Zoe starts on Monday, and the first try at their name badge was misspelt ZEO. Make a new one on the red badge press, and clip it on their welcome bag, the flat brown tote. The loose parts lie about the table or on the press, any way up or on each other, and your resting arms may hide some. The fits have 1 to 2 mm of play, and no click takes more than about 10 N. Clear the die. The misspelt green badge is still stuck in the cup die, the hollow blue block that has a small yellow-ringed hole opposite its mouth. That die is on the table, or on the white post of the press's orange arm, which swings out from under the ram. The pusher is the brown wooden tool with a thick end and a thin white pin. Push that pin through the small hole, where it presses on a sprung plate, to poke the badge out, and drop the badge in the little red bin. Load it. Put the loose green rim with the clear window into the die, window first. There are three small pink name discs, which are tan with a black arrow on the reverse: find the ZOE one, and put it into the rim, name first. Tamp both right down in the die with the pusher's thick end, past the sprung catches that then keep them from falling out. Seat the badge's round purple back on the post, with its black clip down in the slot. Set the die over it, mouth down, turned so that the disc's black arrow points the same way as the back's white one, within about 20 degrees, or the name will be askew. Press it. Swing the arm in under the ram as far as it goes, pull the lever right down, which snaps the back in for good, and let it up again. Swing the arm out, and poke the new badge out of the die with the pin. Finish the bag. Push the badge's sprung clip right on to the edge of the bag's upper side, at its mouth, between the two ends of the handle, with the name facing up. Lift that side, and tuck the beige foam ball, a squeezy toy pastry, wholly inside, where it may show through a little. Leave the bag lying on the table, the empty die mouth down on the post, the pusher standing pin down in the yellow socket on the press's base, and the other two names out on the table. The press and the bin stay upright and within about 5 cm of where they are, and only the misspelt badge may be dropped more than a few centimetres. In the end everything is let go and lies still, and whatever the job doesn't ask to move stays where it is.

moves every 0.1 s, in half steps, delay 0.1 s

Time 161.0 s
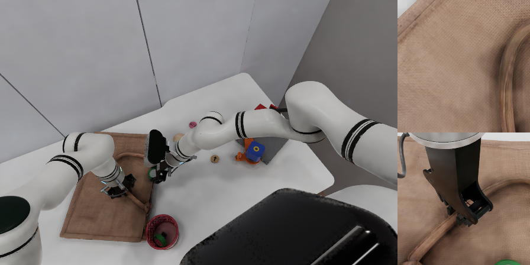C559 R461683316447584498497501600041e551588309 L441687302497600501573502568012e439576257

R485490502 L550504498500504493490
R481490505 L548502499500504493490
R487492506 L542504498500502493490
R491494506 L535504496500502493490
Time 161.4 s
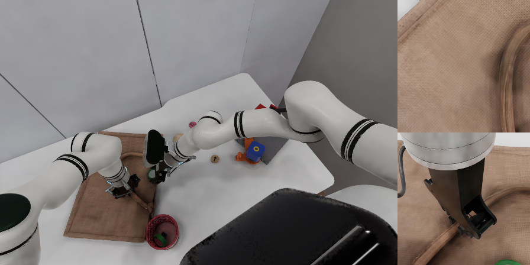C559 R460682316447584497496501600041e550588309 L443687303497600501574502567012e439575258

R491492506 L533504497500502493490
R495494504 L517506499500502493490
R498498503 L499506502500502493490
R500500504 L493506503
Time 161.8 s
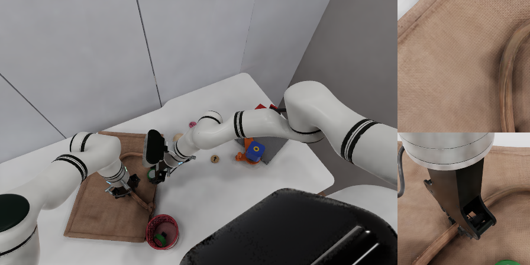C559 R459682316446584498497500600041e550588309 L443687303499600501575500567012e439575257

R502502504 L490506501
R505502503 L496506500
R505502503 L498506499
R505502503 L499506497
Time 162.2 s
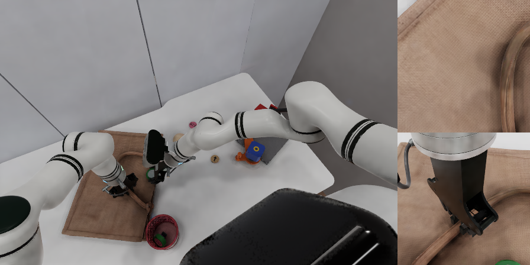C559 R459682316445583498497500600041e551588309 L442687303500600501574499567011e439576257

R505502503 L499506497
R505504503 L498506499
R505502503 L498506499
R505502503 L499506497
R504502505 L499506497
R502502504 L498506499
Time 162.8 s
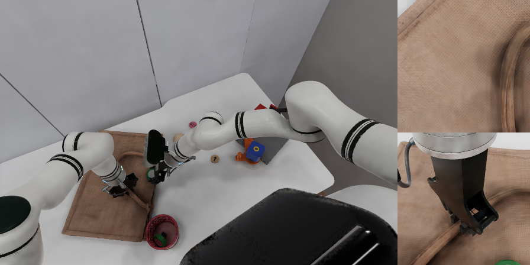C559 R459682316445583498496500600041e551588309 L442687303500600501574499567011e439576257

R502502504 L498506499
L499506497
L499506497
R502502501501500498514 L499506497
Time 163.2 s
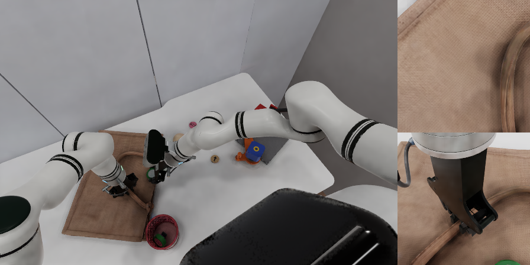C559 R459682316445584498496500600041e551588309 L442687303500600501574499567011e439576257

R502502501501500498514 L499506497
R500502500500498500510 L499506497
L499506497
L499506497
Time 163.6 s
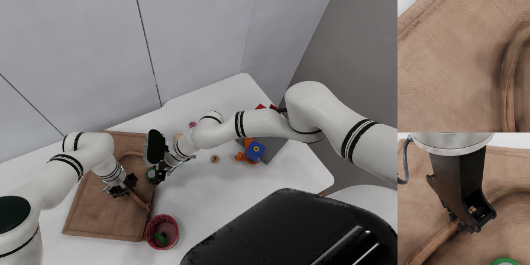C559 R459682317445584498496500600053e551588309 L442687303500600501574499567011e439576257

L499504497
L499506497
L498506499
L499506497
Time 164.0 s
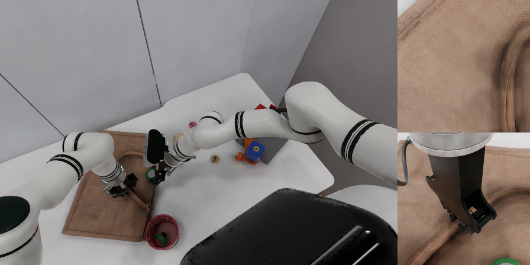C559 R459682317445584498496500600053e552587310 L442687303501600501574499567011e439576257

R509484501 L499506497
R520470503 L499504497
R533448504497502508500 L499504497
R539432501492504516500 L498506499
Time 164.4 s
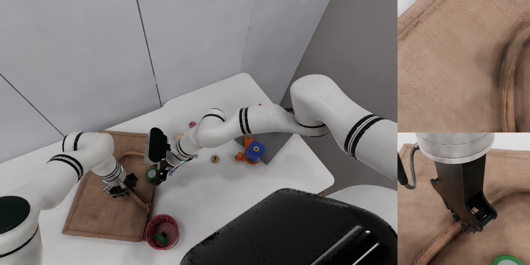C559 R462677315444583497498503600053e559587313 L442687303500600501574499567011e439576257

R539428498482508536500 L499506497
R536430499474514550500 L499506497
R548456521468528544500 L499504497
R553474540468536537500 L499504497
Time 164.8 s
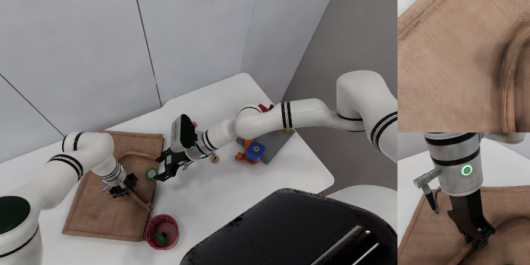C559 R469662316421561491502518598053e581592312 L442687303500600501574499567011e439576257

R556498558473544528500 L498506499
R558514566477552521500 L499506497
R550508557500550514500 L499506497
R535496538515546509500 L499506497
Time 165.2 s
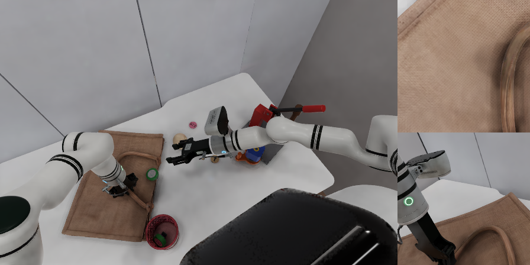C559 R480663328413546518534530589053e596601302 L442687303501600501574499567011e439576257

R518488516516526505500 L499504497
R520486529524526496500 L499504497
R523492528527536491500e467496519 L499506497
R522512518514536478500 L499506497
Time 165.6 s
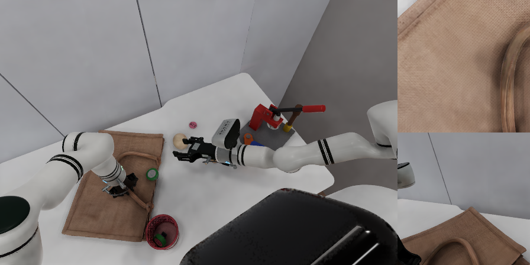C559 R486663334423546545556514582053e593598306 L442687303500600501574499567011e439576257

R520534513496538472500 L499506497
R514546508487534464505e422512508 L499506497
R514554508479532459505e411506506 L499506497
R509542505480526468505 L499506497
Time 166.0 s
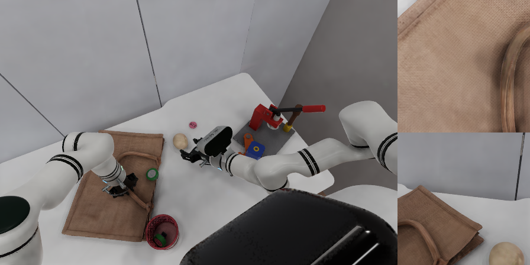C559 R491673336449567554575504566057e582600307 L442687303500600501574499567011e439576257

R505526508488518478500 L499506497
R500512504495508490500 L499506497
R495500504 L499506497
L499506497
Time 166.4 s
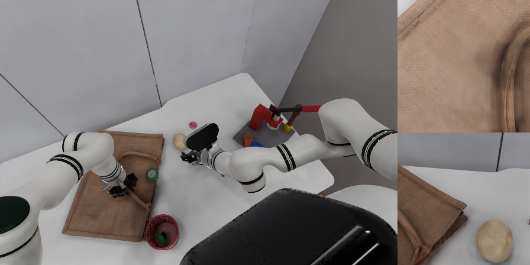C559 R492677337460575553580500559059e573599308 L442687303500600501574499567011e439576257

L499506497
L499506497
L499506497
L499506497
L499506497
L499506497
R497508505 L499506497
R493514507 L499506497
R486530515500504500500 L499506497
R478542520 L499506497
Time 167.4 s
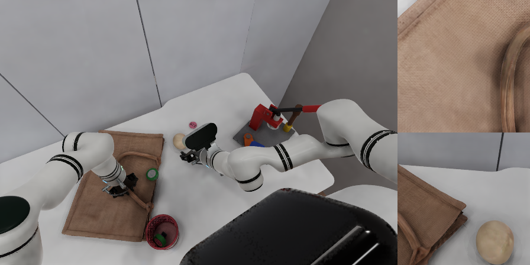C559 R490680339461575554581500559059e571600307 L442687303500600501574499567011e439576257

R477542521500504500500 L499506497
R478534524 L499506497
R481520523 L499506497
R485508521 L499506497
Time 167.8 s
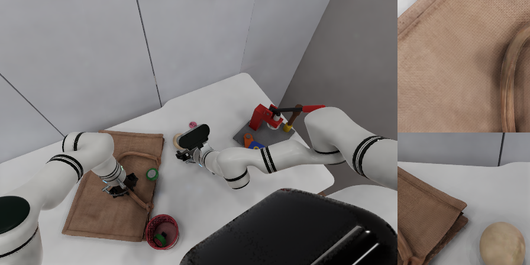C559 R486687344462575555582500557059e565601304 L442687303500600501574499567011e439576257

R485502521 L499506497
R484502523 L499506497
R490502513 L499506497
R491502511 L499506497
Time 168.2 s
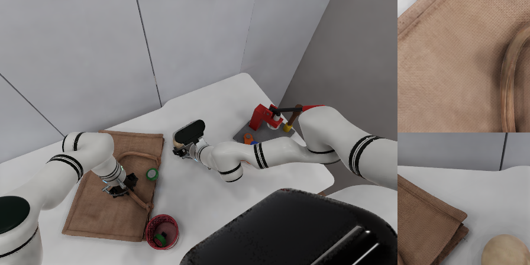C559 R484688348462574555582500557059e562601304 L442687303500600501574499567011e439576257

R491502511 L499506497
R491500515 L499506497
R493500507 L499506497
R494502506 L499506497
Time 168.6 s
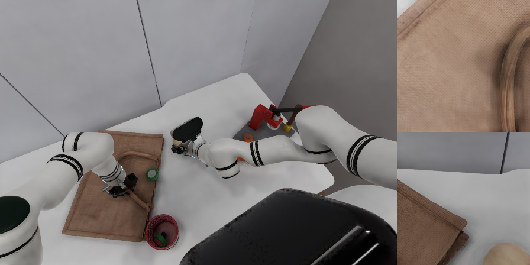C559 R482688350462574555582500557059e560600304 L442687303500600501574499567011e439576257

R493502507 L499506497
R493502512e480488502 L499506497
R491500511e480488502 L499506497
R495498509503500499480 L499506497
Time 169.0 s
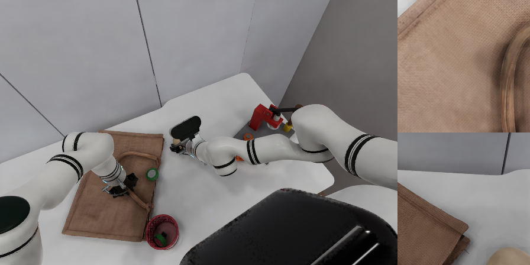C559 R480688352462574555582500557056e558599304 L442687303500600501574499567011e439576257

R500500504503502499480 L499506497
R501500498500500500487 L499504497
R500500500500500500493 L499506497
R502500501500500500493 L499506497
